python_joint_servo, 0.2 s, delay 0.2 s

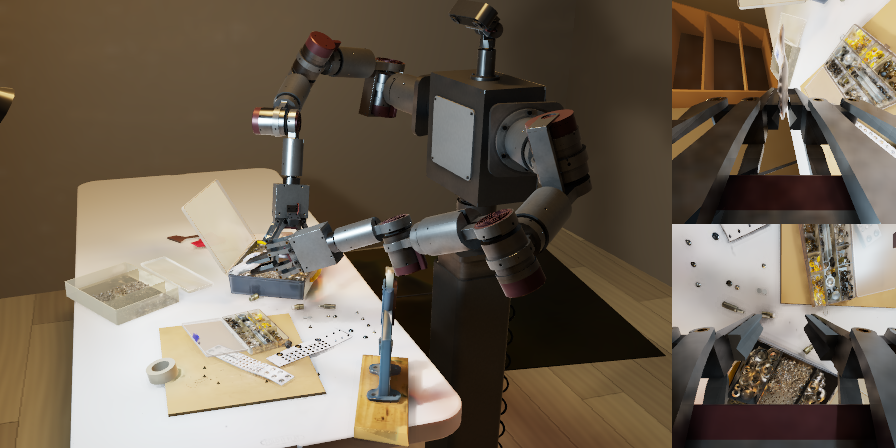R joints 10 96 -29 -43 122 58 -27, 443 -32 113, 14 24 -96, 99 -8 12, 51. L joints 17 39 10 -104 9 25 -11, 564 142 203, 64 -65 -41, -36 22 -91, 8. Camera 941 1676 870, -32 -88 -34, -94 34 0
right.servo_j([0.177, 1.679, -0.512, -0.755, 2.131, 1.011, -0.477])
right.gripper.move(0.051)
left.servo_j([0.302, 0.675, 0.180, -1.813, 0.165, 0.428, -0.191])
left.gripper.move(0.008)

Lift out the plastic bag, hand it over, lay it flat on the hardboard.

right.servo_j([0.002, 1.782, -0.489, -0.491, 2.169, 1.101, -0.569])
right.gripper.move(0.054)
left.servo_j([0.426, 0.643, 0.067, -1.470, 0.257, 0.115, -0.197])
left.gripper.move(0.000)
